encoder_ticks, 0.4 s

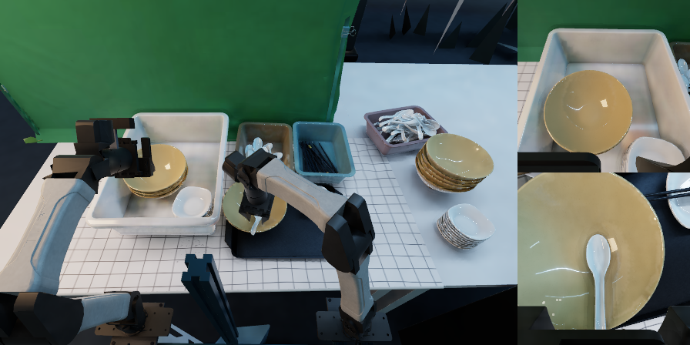R joints 47 114 106 -77 12 60, 255 -27 131, 21 -8 -97, -25 -97 3, 38. L joints 1 72 79 -46 1 -1, 335 305 263, 77 0 -64, 2 -100 2, 74. Camera -129 -35 832, 63 0 -78, 2 -100 1
2579,3340,3250,1168,2182,2735,38,2060,2872,2943,1523,2059,2037,74

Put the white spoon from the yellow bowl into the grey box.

2565,3358,3135,1321,2180,2707,38,2060,2872,2943,1523,2059,2037,74
